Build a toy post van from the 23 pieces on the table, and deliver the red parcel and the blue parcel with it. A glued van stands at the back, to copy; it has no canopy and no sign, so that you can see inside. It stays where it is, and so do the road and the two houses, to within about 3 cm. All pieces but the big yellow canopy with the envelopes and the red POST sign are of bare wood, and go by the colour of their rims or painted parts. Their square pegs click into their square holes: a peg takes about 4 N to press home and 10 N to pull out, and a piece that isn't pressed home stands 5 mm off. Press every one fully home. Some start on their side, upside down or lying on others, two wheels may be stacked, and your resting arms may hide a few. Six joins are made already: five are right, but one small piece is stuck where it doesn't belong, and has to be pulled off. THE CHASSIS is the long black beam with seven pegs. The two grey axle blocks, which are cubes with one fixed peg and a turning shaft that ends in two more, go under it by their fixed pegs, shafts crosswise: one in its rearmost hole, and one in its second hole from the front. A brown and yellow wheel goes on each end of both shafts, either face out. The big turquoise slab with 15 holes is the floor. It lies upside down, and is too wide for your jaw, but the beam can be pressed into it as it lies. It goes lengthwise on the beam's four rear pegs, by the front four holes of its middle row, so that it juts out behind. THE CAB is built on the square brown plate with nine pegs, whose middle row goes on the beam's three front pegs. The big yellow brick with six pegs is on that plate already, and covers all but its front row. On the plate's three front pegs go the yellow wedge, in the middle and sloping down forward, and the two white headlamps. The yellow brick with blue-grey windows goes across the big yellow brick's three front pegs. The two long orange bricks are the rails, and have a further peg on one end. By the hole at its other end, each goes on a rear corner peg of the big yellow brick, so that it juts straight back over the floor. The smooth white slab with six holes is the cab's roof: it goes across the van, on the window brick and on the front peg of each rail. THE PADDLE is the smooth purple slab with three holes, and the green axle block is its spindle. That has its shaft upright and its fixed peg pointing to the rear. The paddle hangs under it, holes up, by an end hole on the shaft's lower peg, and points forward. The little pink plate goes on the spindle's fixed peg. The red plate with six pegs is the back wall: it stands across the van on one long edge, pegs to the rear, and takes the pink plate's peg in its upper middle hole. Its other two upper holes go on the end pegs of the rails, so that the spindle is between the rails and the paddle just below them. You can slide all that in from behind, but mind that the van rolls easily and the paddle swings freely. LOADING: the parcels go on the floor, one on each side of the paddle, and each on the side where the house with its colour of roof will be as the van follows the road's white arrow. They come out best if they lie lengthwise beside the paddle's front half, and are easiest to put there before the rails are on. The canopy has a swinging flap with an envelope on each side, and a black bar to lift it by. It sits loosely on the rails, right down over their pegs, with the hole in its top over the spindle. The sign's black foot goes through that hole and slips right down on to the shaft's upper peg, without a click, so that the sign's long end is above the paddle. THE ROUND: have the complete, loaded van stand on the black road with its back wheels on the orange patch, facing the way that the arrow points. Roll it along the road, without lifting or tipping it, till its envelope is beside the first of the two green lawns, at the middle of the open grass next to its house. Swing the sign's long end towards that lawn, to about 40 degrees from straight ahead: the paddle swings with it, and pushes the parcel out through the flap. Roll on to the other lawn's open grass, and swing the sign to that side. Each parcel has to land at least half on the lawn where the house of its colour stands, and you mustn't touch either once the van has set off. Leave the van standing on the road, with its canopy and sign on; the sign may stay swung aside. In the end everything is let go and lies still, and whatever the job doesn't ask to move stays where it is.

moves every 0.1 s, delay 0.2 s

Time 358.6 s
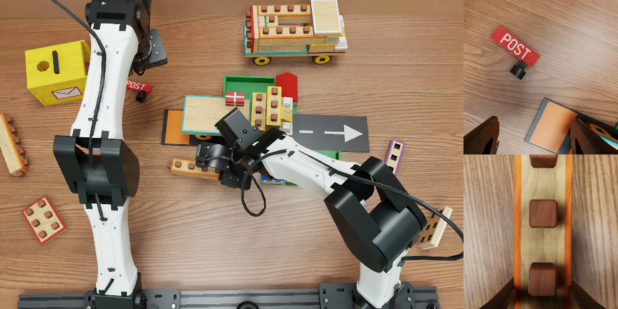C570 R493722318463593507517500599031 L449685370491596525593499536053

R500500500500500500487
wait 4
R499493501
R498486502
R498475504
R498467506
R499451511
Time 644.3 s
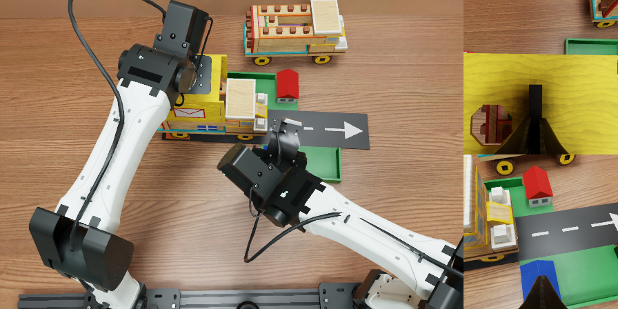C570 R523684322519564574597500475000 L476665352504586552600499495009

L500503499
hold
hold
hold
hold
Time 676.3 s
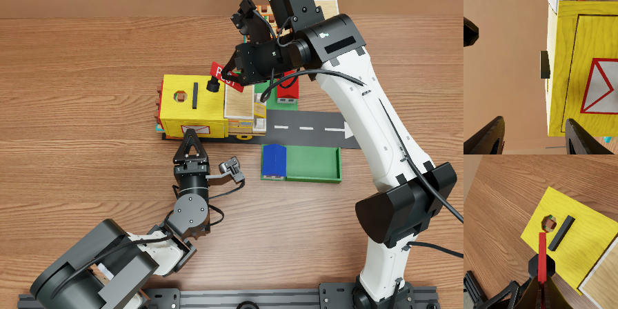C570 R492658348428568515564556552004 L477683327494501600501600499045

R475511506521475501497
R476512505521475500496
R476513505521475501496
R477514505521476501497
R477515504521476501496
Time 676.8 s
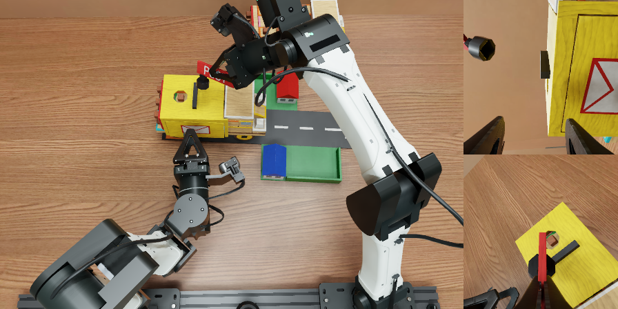C570 R487661350425566512548540578004 L477683327494501600501600499045

R478516503521476501496
R479518502520476501496
R481518502518478501496
R483517501515481501496
R484517500513483501496
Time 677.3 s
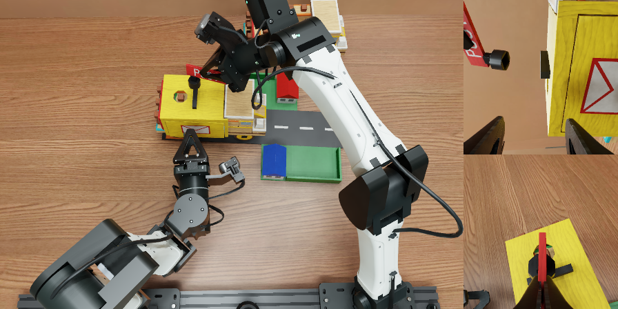C570 R482665352423563510527519594004 L477683327494501600501600499045

R484517499511485501496
R485519499510485500496
R485523498508486500496
R487522498506488500496
R488518498503491500496
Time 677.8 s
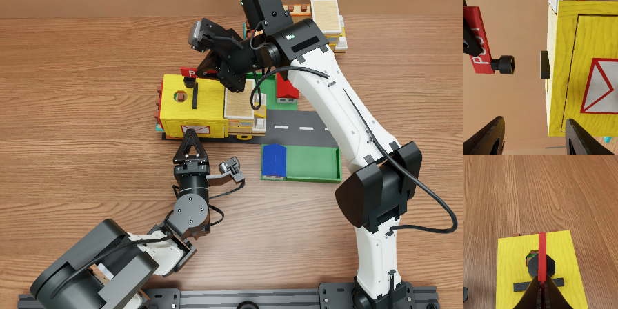C570 R480667353422562508512502599004 L477683327494501600501600499045

R490517497501493500496
R490517497499494500497
R490516497498495500496
R490516497498495500496
R491513498498496501496
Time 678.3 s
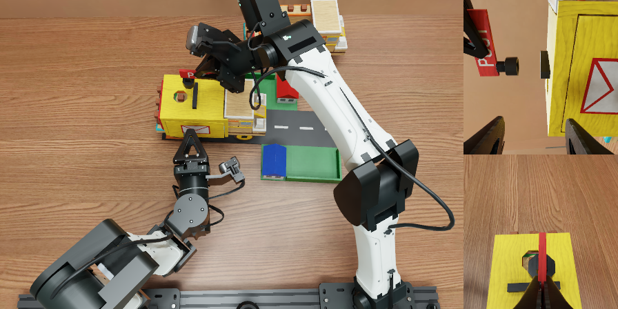C570 R479669352422562506508499600004 L477683327494501600501600499045

R495505499
R498498500
R499496501
R500497501
R500498501
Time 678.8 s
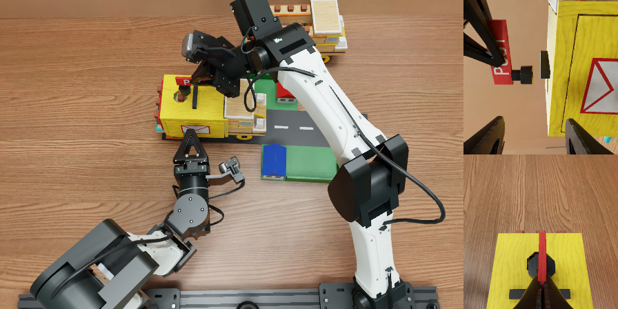C570 R477672352421562503505502600004 L477683327494501600501600499045

R500498502
R501498501
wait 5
R498502500
R497505500
R496507499
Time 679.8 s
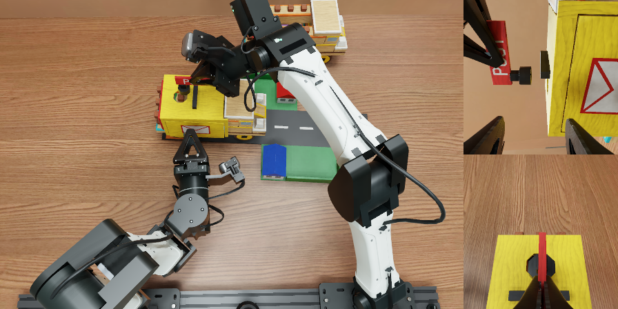C570 R477671352421561503505501600004 L477683327494501600501600499045

R495512497
R496514496498501498496
R496517495497501497496
R497518495496501497496
R498515496496502497496
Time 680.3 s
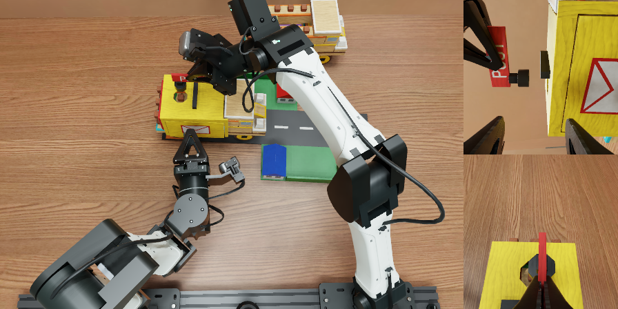C570 R475671353420559505504497600004 L477683327494501600501600499045

R500515496496502497496
R501515497496502497496
R501514497496502497496
R501513497497502497496
R501513497497502497496
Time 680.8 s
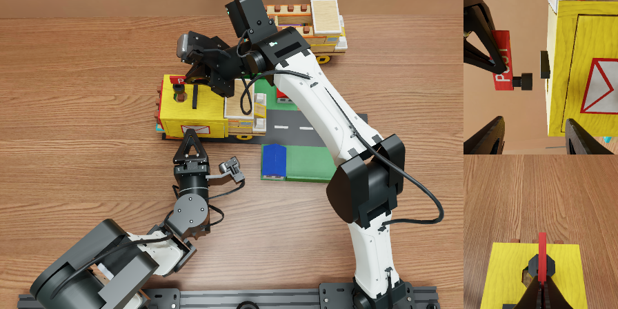C570 R474672352420559504504497600004 L477683327494501600501600499045

R501510497497501498496
R501503499
hold
hold
R500501498
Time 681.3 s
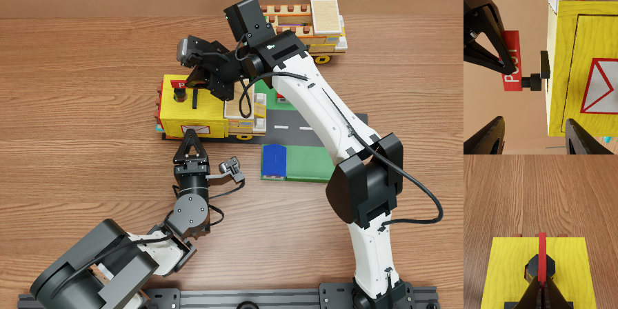C570 R474675352421561504505500600004 L477683327494501600501600499045

R500502497
R501503497
R500501498
R500498498
R500497498
R501497498
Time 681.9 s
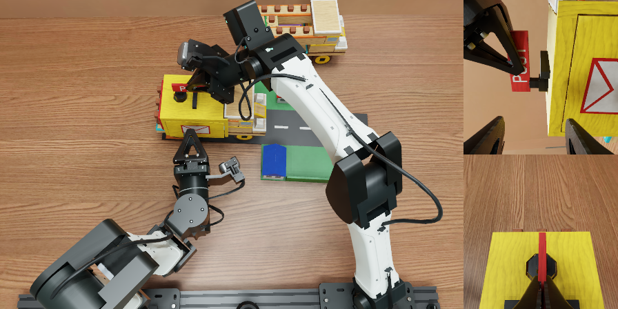C570 R474678351421562503505501600004 L477683327494501600501600499045

R501496498
R501497498
R501497498
R501498498
R501500498
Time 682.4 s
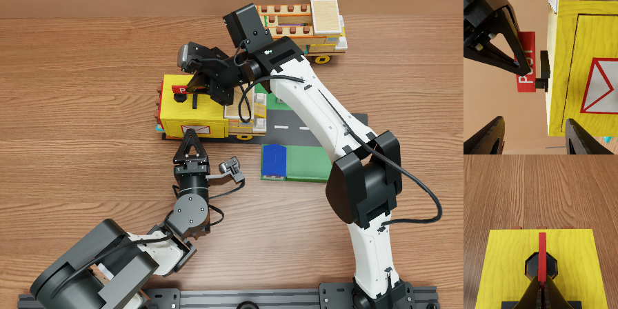C570 R474680351421562503505502600004 L477683327494501600501600499045

R502500498
R502502498
R503503498
R503503498
R503503498
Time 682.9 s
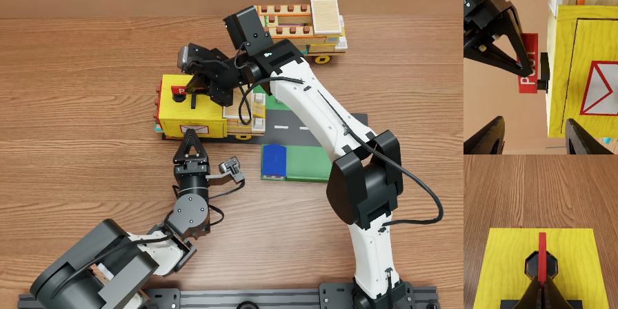C570 R474680351420560503504500600004 L477683327494501600501600499045

R503503498
R503503498
R503503498
R503503498
R502503498
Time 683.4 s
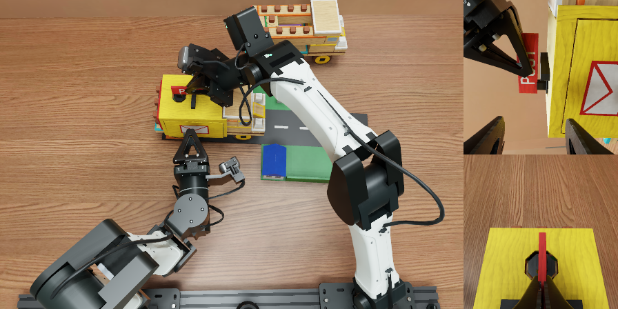C570 R474680351420560503504500600004 L477683327494501600501600499045

R502503499
R502503499
R502503499
R501502499
R501502500
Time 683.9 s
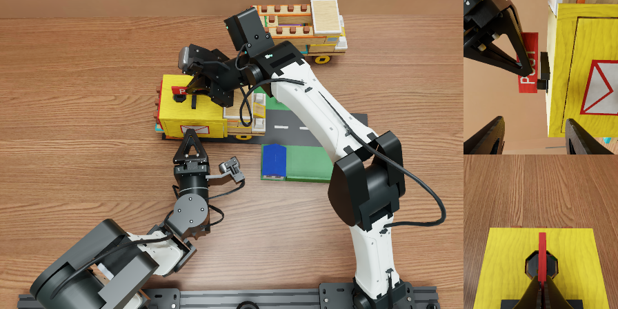C570 R474680351420560504505500600004 L477683327494501600501600499045

R500502500
hold
R500501500 L494502497494503495500
R500500500 L488504494488506491500
R500500500500500500527 L484497493488508482489
R500500500500500500527 L488493495489510476489
R500497501501500501518 L490496498488512476483
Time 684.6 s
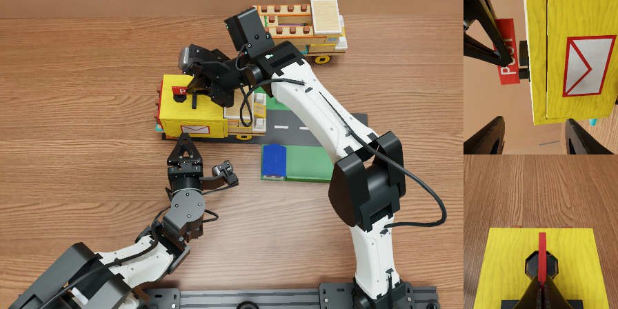C570 R475681351421562503505501600012 L471686325494516599501599484040

R500489503502499503500 L493496501487513476488
R504486503502499502500 L496493506487514476482
R508482503502499503500 L499487510488515475488
R514476505503500503500 L500485514489516475482
R518471504504500504500 L501487514488517476488
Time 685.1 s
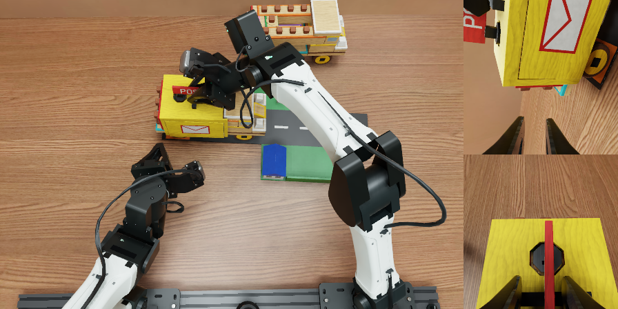C570 R475682350422563503505502600030 L458690324504540591521589460012

R521466506505500504500 L502489515487518477500
R522463507506500505500 L501492516486518478500
R515463506507499506500 L501492519487518479500
R507462505509498507500 L500493521488518480500
R502464503508498507500 L500494523489518480500
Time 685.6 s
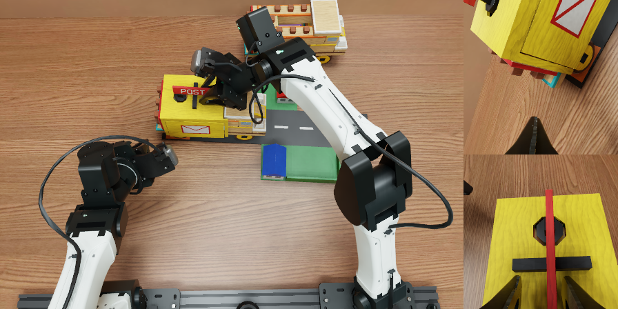C570 R483682350425566501507506600030 L450692329525558577538567437000

R500466503507498507500 L499496524490517481500
R500467503507498507500 L500498526490516481500
R500467503507498507500 L500500528490515482500
R500469503506498506500 L501503530491514482500
R500477503505499505500 L501506532491513482500
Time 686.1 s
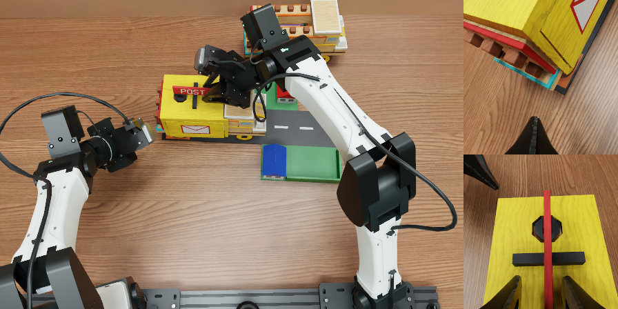C570 R483679350423564502506504600030 L447697336550567555541537417000

R500489502502499503500 L503510532492512482500
L504511531494510484500
R500504502 L504508526496509487500
R500505502 L505506521497507489500
R500506502 L506504520499506490500
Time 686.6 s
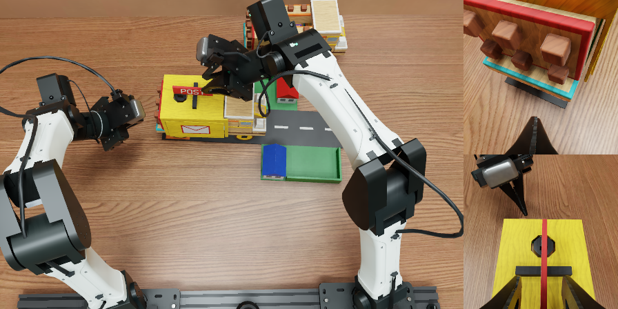C570 R483671350420560504504499600030 L446704345568565535536511408000

R500506502 L506504517500505491500
R500506501 L506504515500504492500
R500506501 L505504513500503493500
R500506501 L505504513499503493500
R500505501 L506504512499503493500
